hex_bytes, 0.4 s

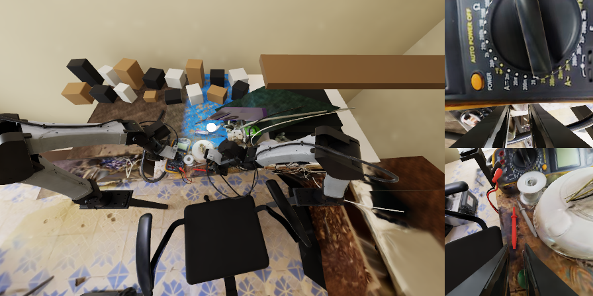R -53 621 207, -74 67 -2, 11 15 98, 22. L -296 626 272, 3 100 7, -17 7 -98, 29. Camera 657, 1 89 45, 100 -1 0

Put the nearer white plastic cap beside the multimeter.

81B80282D7F08197F8D3F7FD7F9801800800800FFF
